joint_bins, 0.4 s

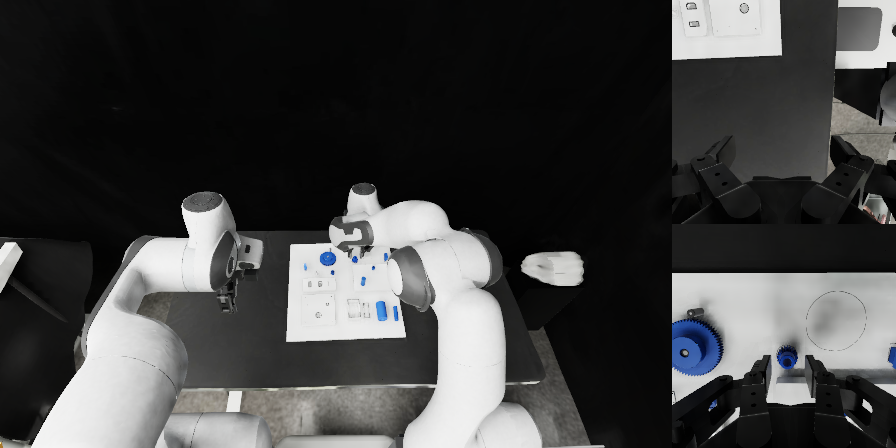R joints 9 37 6 -102 -5 139 -30, 636 -89 50, -1 1 -100, 3 -100 -1, 31. L joints 0 -40 -1 -153 0 112 45, 331 247 307, -2 1 -100, -100 1 2, 85. Camera -111 21 1093, 65 -3 -76, -2 -100 2

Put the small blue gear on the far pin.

128 131 128 128 128 130 128 94 128 128 128 128 128 128 128 255
